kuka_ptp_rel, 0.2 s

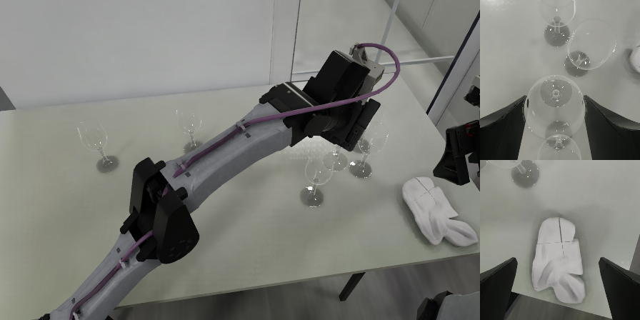R joints -36 78 64 -49 -36 -46, 289 -420 160, 65 26 -71, 34 -94 -3, 86. L joints -56 147 153 -42 -7 -7, 382 -220 166, 55 -58 -59, -72 -70 2, 56. Camera -109 5 711, 62 -1 -79, -5 -100 -2

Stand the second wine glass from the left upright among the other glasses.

R: PTP_REL {A1 0.00, A2 -0.06, A3 -0.02, A4 -0.03, A5 0.00, A6 0.01}
R: GRIP(86.9)
L: PTP_REL {A1 -0.01, A2 -0.76, A3 -1.47, A4 0.88, A5 -0.01, A6 0.01}
L: GRIP(15.4)
